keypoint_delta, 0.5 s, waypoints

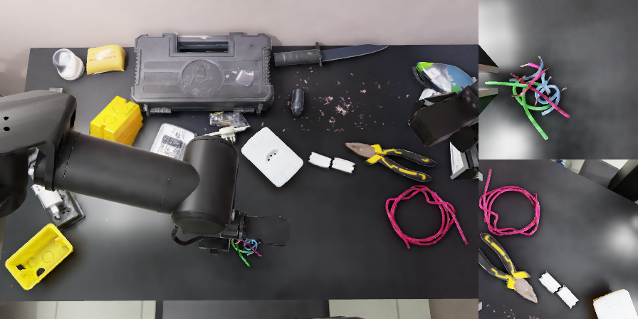R 333 668 212, -13 97 -20, -44 13 89, 107. L -41 835 91, 0 100 1, -11 1 -99, 17. Camera 862, 0 96 28, 100 0 0

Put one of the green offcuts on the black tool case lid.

R500500500500500500500500500 L500514499501499514498500481
